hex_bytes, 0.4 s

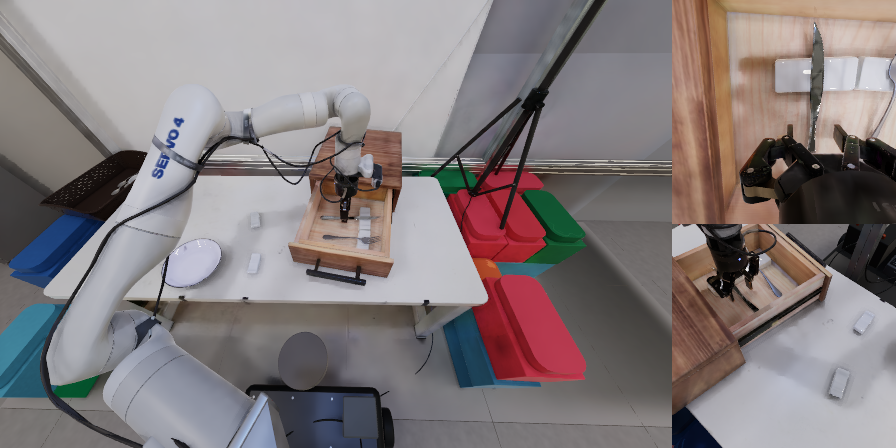R 28 590 528, 0 100 0, -11 -1 -99, 59. Camera 649, -1 77 63, 100 1 0

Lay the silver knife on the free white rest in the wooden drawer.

7FB7F14508008008004F8
